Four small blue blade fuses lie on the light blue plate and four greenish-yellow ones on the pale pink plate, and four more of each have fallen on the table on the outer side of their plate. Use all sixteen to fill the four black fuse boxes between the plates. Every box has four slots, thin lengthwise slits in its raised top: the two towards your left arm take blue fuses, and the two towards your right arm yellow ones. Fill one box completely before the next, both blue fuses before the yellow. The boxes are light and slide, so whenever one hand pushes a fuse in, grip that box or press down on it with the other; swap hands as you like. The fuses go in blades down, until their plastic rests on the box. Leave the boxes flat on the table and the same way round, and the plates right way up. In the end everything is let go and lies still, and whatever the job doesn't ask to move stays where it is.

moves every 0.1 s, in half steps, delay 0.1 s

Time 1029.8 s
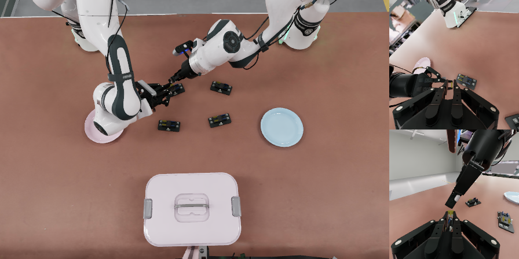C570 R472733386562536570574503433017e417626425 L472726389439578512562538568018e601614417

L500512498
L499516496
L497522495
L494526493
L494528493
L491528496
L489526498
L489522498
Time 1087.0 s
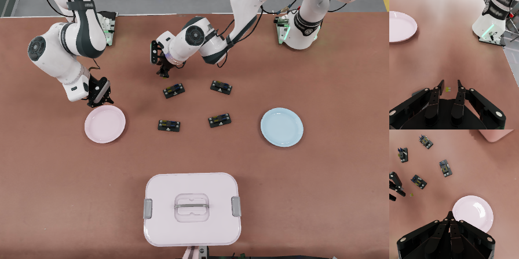C570 R411727364527596502452515414000e392595462 L455743415449583522501475597040e579623425

L511494504
L507496503
hold
hold
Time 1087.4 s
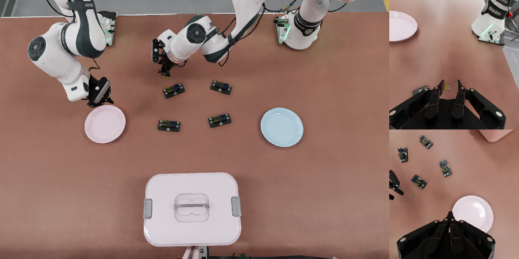C570 R411727364527596502452515414000e392595462 L456742416450584522501476597040e580621426

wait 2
R508502510503512503500 L500490500498504502500
R518504518506526507500 L502482500495508505500
R535508539507536511535 L509468494488516509478
R549512555507540515535 L517458486480524511478
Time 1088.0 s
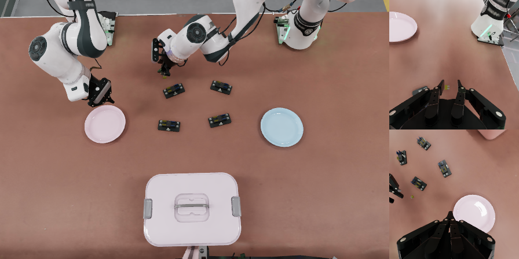C570 R412728365527596502446517418001e393595463 L456740416449583522502476597040e581621425

R558516567505538515534 L530456477478528511479
R558520575502536516520 L540458468476526512494
R551520571499532515507 L542464468478524511500
R548520569499530513500 L546472467477524509500
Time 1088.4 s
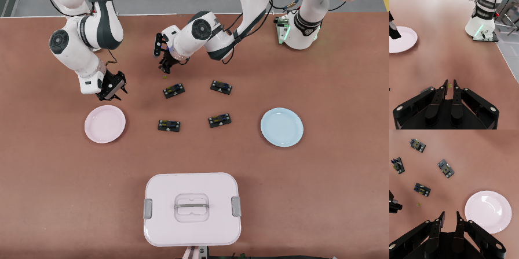C570 R423730376521598504430518431035e400598472 L460733413448582521515485598018e587616425

R548522567498530511500 L545476465477522509500
R550522569498532509500 L547476465478522511500
R534518550497524507500 L533482472484518510500
R536520551497524507500 L535484472483518508500
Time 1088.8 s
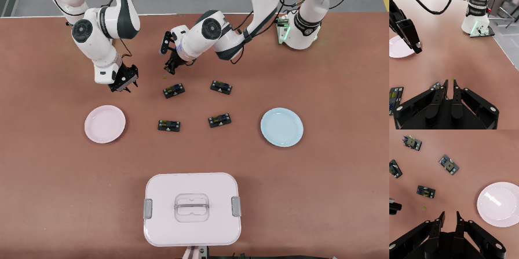C570 R432732386516599503420514441035e405601482 L467730409447582520525493597018e594613423

R541522554499526504500 L536484467481518508500
R551524562499528504500 L539482465480520511500
R538520549499522504500 L530484471484516510500
R538522551497522505500 L534484468481516508500
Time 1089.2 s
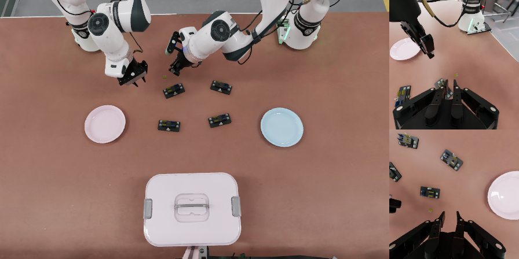C570 R439735394513599503414512450035e407604488 L473728405446582520533499595018e599611422

R540526552497526505500 L535484465481518508500
R550530560497528505500 L539482463478520511500
R539524545497522505500 L530484469482516510500
R543526544495522505500 L533486464481516508500
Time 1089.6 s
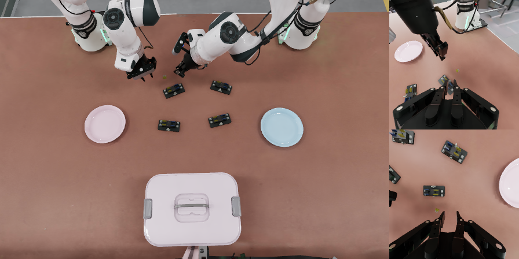C570 R445739403509600503409510461035e408607494 L479727401445581519540506592018e605610420

R548528542495526503500 L535486463479518509500
R558534548497528503500 L536484459478518511500
R558540548497530503500 L538482459476520512500
R552540540495530503500 L534484462478520511500
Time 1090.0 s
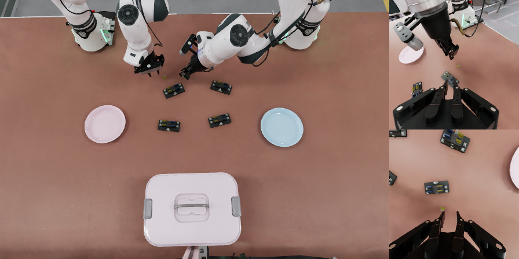C570 R452744411506600503404506472035e410611499 L485726397444581518547513587018e611609419

R543536527495528503500 L529486465477518509500
R532528513494522501500 L516486472481516508500
R526526505494520501500 L509486475482514510500
R522526497496520501500 L503486479482514510500
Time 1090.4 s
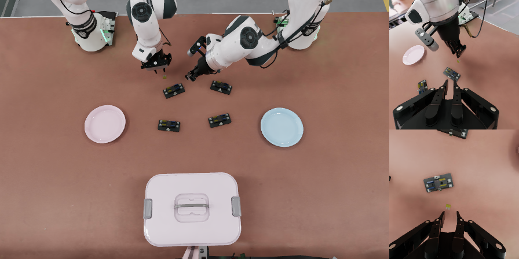C570 R456749416503600501402503482035e413614502 L490726394443581517552519583018e615608418

R521524495498520500500 L501486479482514510500
R521522495498520498500 L500488480484512510500
R521520495498518498500 L499488478486512509500
R520516496497514497500 L494488481488510509500
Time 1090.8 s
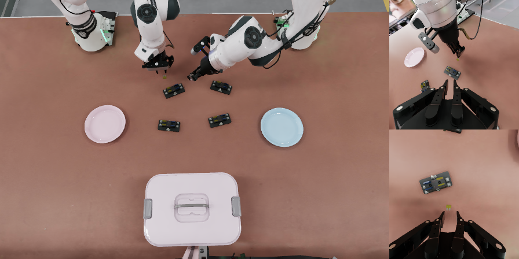C570 R457752417500600501400500491035e415617504 L493725393443581516557525578018e618608417

R518516496498514498500 L494488481484514512500
R515518495498514498500 L492488481480518513500
R515516495498514498500 L490488482480518513500
R517512492497510497500 L488490482486512511500
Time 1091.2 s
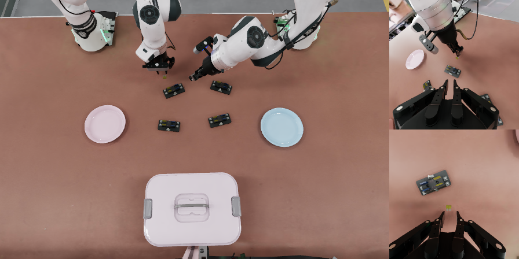C570 R457754418498600500400498497035e417619505 L494725392443581514561530573018e619608417

R517508492497506495500 L484490485490508512500
R517506492499504494500 L480488486494504512500
R515504493499504494500 L479488488496504511500
R517504492499504494500 L478488486496502511500
